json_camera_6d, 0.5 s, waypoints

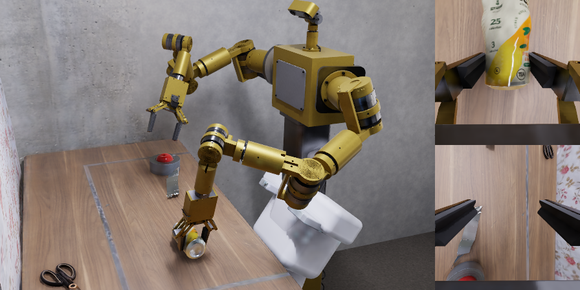R -206 -28 1856, -24 95 -18, -85 -30 -43, 90. L -78 304 1544, -16 76 63, 91 -13 38, 61. Camera 856, 0 -94 -34
{"right": {"position": [-0.206, -0.028, 1.856], "rotation": [0.464, -0.045, -0.885, -0.852, -0.296, -0.431], "gripper": 0.090}, "left": {"position": [-0.078, 0.304, 1.544], "rotation": [-0.375, -0.639, 0.672, 0.914, -0.132, 0.385], "gripper": 0.061}}

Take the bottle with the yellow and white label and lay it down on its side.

{"right": {"position": [-0.206, -0.028, 1.856], "rotation": [0.464, -0.045, -0.885, -0.852, -0.295, -0.432], "gripper": 0.091}, "left": {"position": [-0.076, 0.315, 1.545], "rotation": [-0.382, -0.638, 0.669, 0.910, -0.132, 0.394], "gripper": 0.051}}
